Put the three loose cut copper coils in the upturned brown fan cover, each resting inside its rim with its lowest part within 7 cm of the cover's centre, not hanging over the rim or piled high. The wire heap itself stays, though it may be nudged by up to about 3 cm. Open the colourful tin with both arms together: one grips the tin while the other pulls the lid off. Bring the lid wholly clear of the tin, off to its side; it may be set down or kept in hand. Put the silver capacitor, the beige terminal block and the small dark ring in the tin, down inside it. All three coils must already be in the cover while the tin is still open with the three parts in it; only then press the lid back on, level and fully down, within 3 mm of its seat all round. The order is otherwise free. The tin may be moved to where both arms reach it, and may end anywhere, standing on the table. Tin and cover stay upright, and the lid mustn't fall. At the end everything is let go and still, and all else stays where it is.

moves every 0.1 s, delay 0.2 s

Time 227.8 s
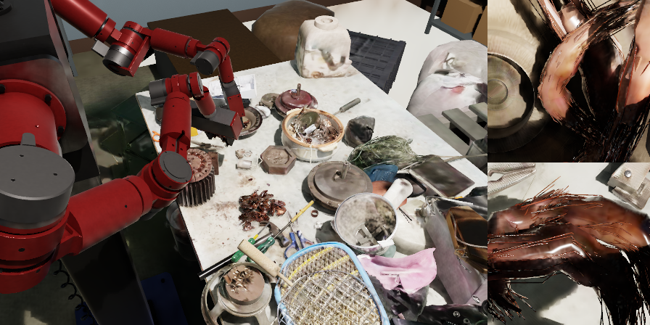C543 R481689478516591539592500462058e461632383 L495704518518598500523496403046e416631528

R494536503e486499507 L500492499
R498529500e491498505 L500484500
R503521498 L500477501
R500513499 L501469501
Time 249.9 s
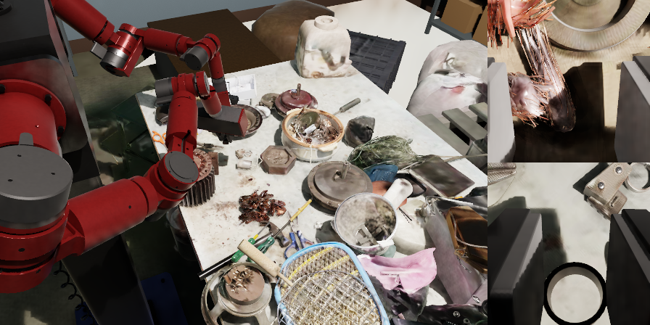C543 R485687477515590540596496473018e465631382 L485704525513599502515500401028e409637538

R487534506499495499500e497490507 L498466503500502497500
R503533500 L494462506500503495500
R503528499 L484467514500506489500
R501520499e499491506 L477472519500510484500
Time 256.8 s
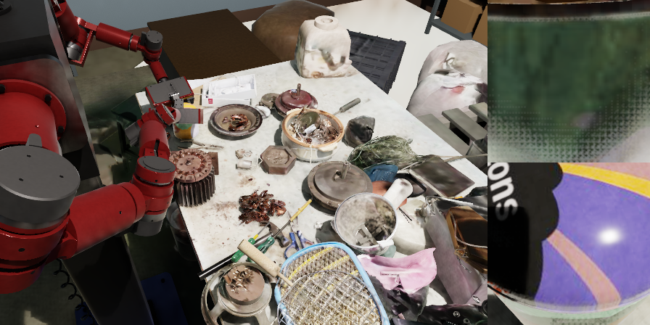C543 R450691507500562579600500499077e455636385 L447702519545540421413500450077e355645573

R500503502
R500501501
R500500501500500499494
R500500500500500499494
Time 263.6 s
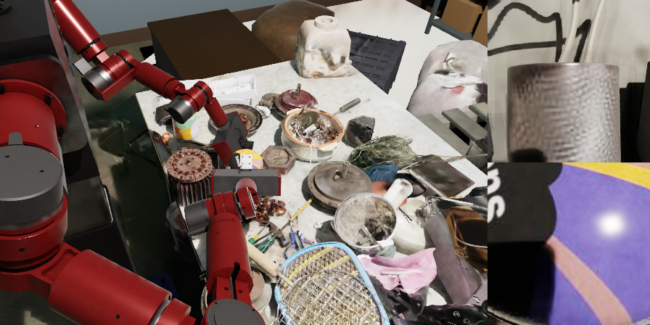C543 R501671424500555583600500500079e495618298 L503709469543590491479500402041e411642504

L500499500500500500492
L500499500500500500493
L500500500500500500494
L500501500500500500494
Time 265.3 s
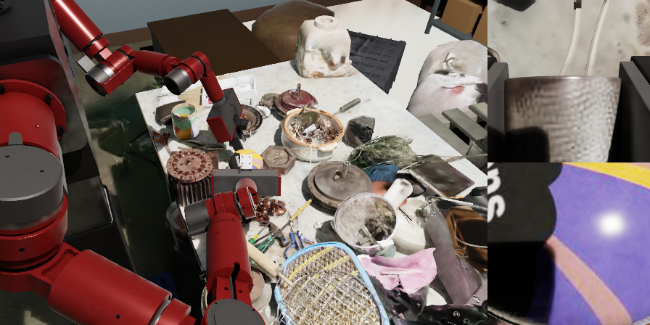C543 R501671424500555583600500500079e495618298 L496689475535593493479501402028e412640508

Re502495501 L462477536502500512500
L458486539503500512500
L456492540503500512500
L455498540502499509500
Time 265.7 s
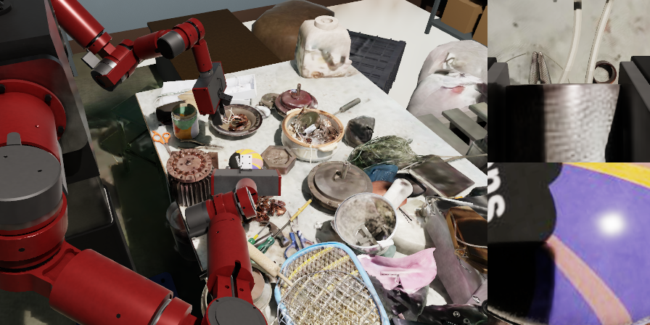C543 R501671424500555583600500500079e495617299 L479677489517598496479500402028e413640515

L455502541501499507500
L459506537501500504500
L465508532
L475507522
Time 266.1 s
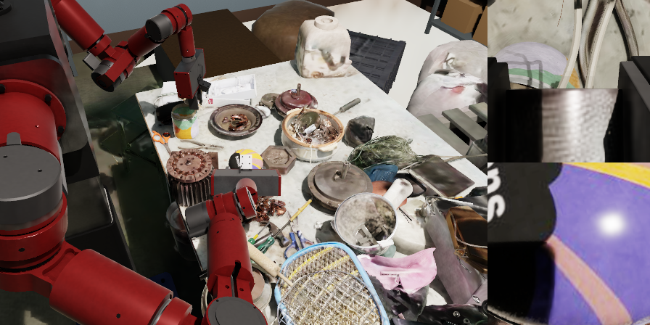C543 R501671424500555583600500500079e495617299 L460676506504600499479500402028e407645524

L483505515
L492503507
L498502502
hold
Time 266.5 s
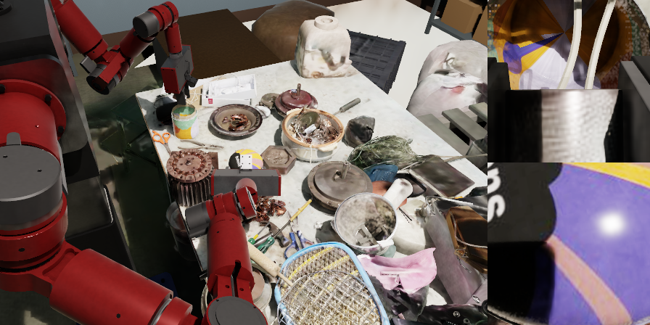C543 R501671424500555583600500500079e495617299 L451678514504600500479501402028e400651530

hold
L500503500499500500500
L501507500497500498500
L501513500496500497500
L501519500497500498500
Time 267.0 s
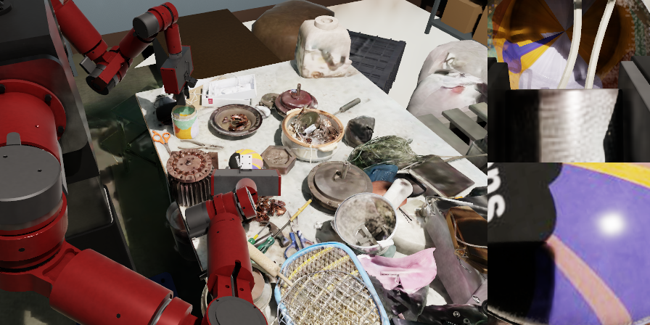C543 R501671424500555583600500500079e495617299 L451679514505600498479499402028e399652530

L500525500497500498500
L499528500
L497528501
L497528500
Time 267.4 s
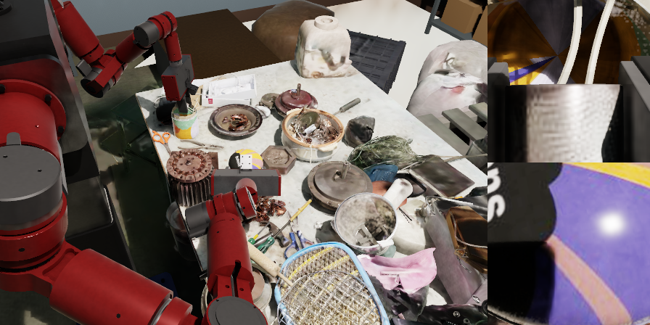C543 R501671424500555583600500500079e495617299 L452688514509599493479495402028e393656532

L498523499
L497518499
L498512499
L499507500
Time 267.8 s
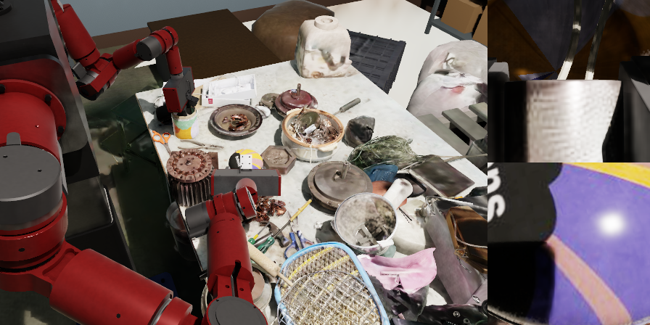C543 R501671424500555583600500500079e495617299 L451698513509599493479495402028e388660532

L500503500499500500514
L500501500499500500506
hold
hold
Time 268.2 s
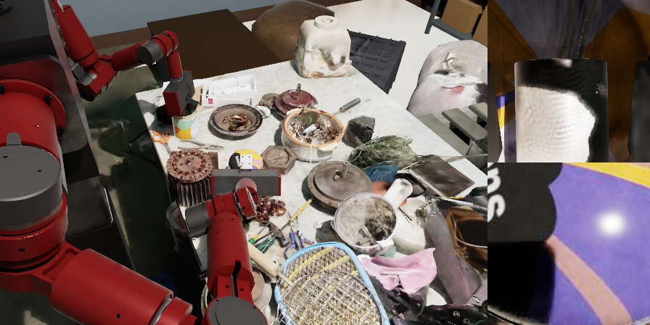C543 R501671424500555583600500500079e495617299 L451701513509599493479495402036e387661533

hold
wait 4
L500495500
L500489500
L501478499
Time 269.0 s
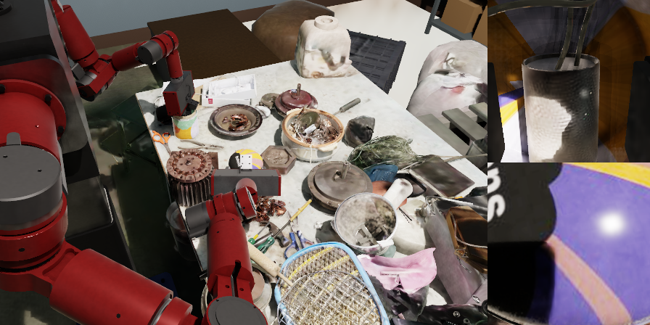C543 R501671424500555583600500500079e495617299 L451700513509599493479494402034e387660533

L501470499
L504464496
L507462493e522487486
L515469483e525486480
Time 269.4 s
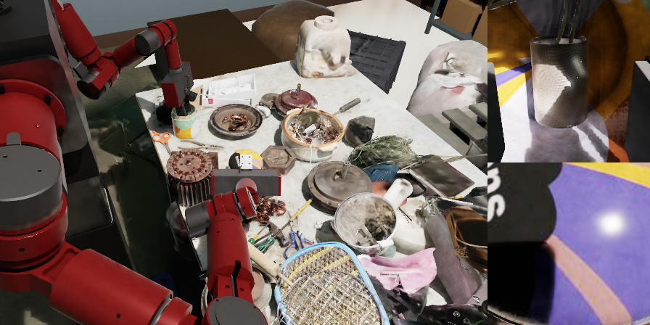C543 R501671424500555583600500500079e495617299 L451691513508599493479495402034e391658531

L522478472
L528492463500506499500
L532503457501511498500
L532512457501519498500
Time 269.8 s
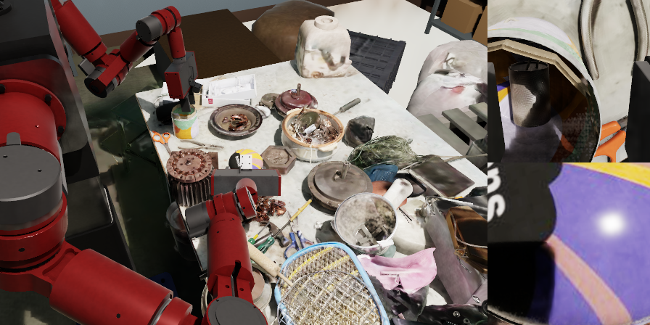C543 R501671424500555583600500500079e495617299 L457680505508599492477495403034e401652525

L532518457501527498500
L527519464502527497500
L523518469502526497500
L516514479501519498500
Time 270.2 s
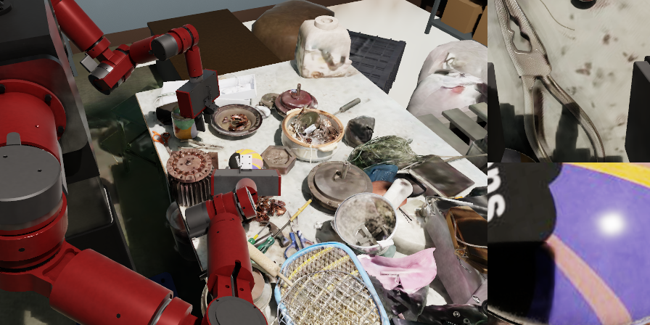C543 R501671424500555583600500500079e495617299 L471686487509599491448497415034e409645519

L510508487501512499500
L505503493501506500500e502497491
L501500498e500500493
hold
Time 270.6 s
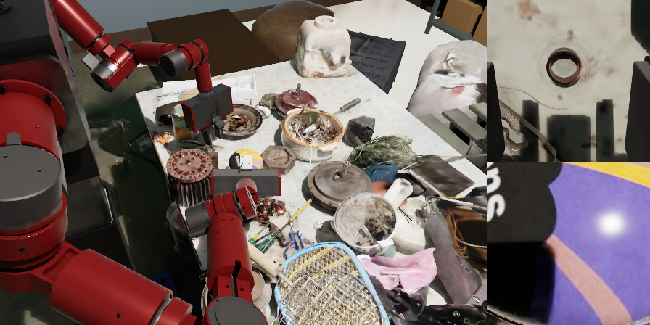C543 R501671424500555583600500500079e495617299 L477692479510599490428500431034e412640515

hold
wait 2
L499505501
L499511502501500501500
L498521503
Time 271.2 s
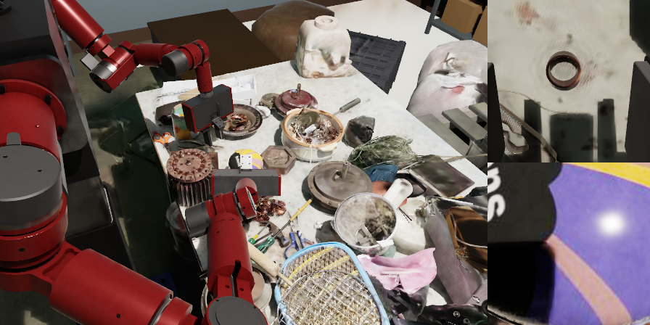C543 R501671424500555583600500500079e495617299 L477692479509599490427500431034e412640514

L497527502501500501500
L496530503
L498530502501499502500
L498524502e495506491
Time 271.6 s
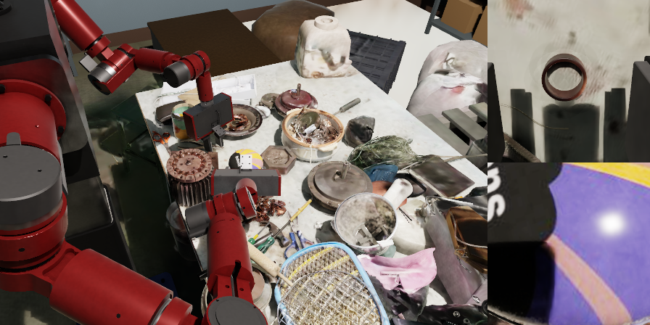C543 R501671424500555583600500500079e495617299 L477701480508599492427500431034e411642514

L499516500e495506491
L499510497
L499505499
L500502500500501500478
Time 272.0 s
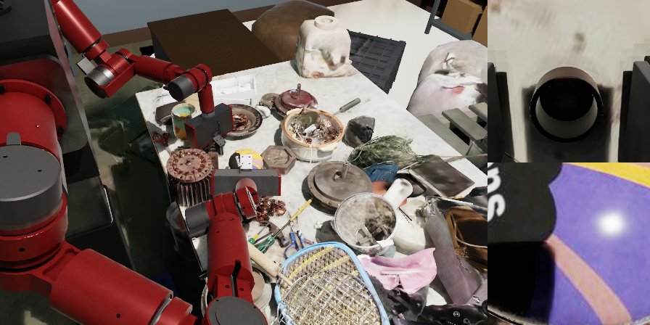C543 R501671424500555583600500500079e495617299 L476710480507599493428500430034e409644511

L500500500500501500478
L500499500500500500492
L500500500500500500494
L500500500500500500494
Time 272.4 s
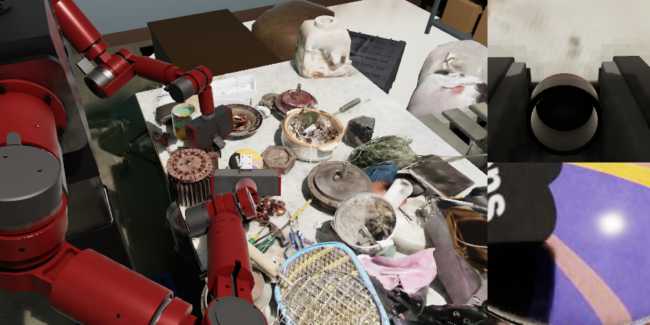C543 R501671424500555583600500500079e495617299 L476711480507599492428500431019e409645511

L500500500500500500494
L500500500500500500504
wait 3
L500495500500500500507
L500490500
L500480501
L499472502
L496463506
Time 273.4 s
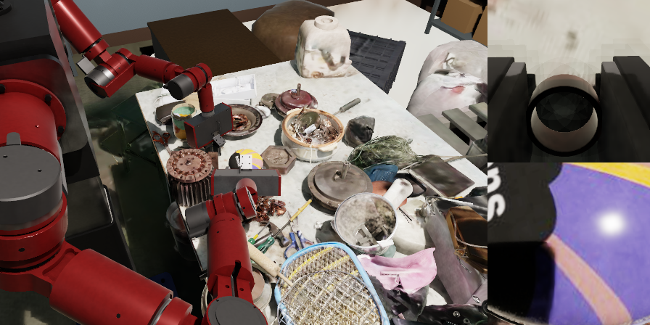C543 R501671424500555583600500500079e495617299 L476707480506600492427500431019e409644512

L493456510
L489456517
L485457522500501499500
L480465529
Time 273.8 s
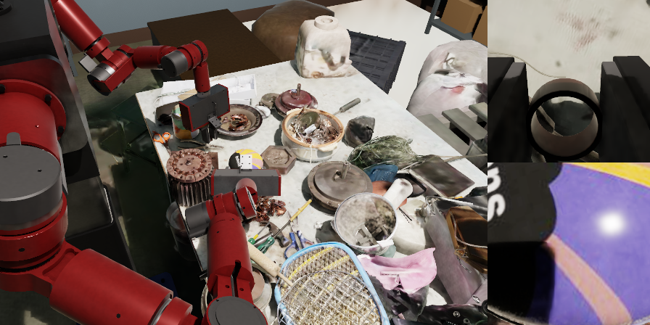C543 R501671424500555583600500500079e495617299 L473691484506600493427499431019e410643515

L476473534500501499500
L472486539
L470495542500501499500
L472502538
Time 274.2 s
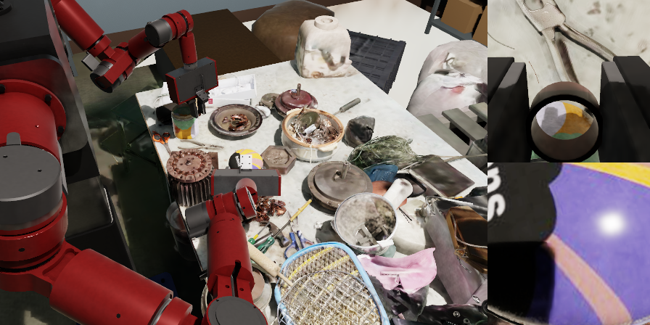C543 R501671424500555583600500500079e495617299 L463677496507599493426500432019e407645522

L476505533
L483506523
L489506515
L495503507
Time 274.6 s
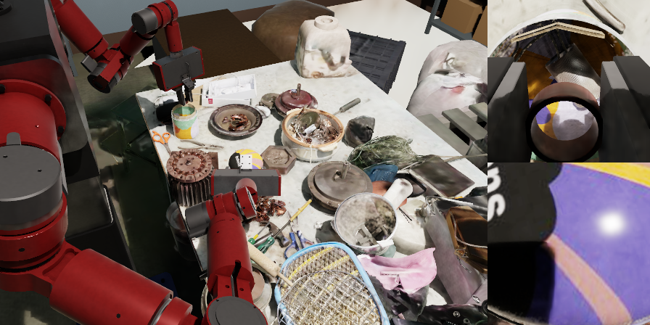C543 R501671424500555583600500500079e495617299 L453678511508599492426501433019e400651532

L499501502e499502496
Le501501495
hold
hold
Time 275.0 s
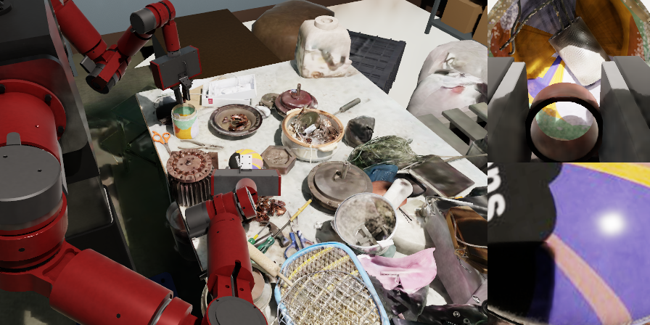C543 R501671424500555583600500500079e495617299 L451679514508599493426501433019e397653533

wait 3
L500503499
L500507499
L500514500
L499519500
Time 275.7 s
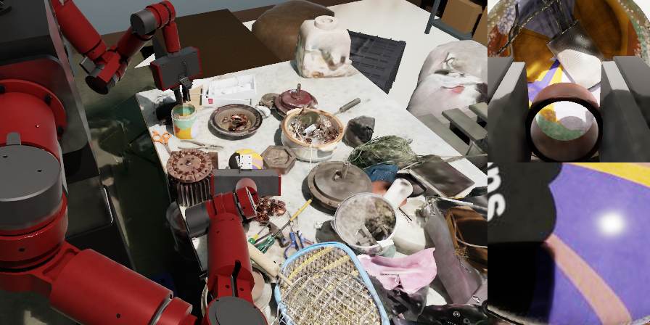C543 R501671424500555583600500500079e495617299 L451680513508599492426501433019e397653533

L499524499
L499528499
L498529500
L498528501
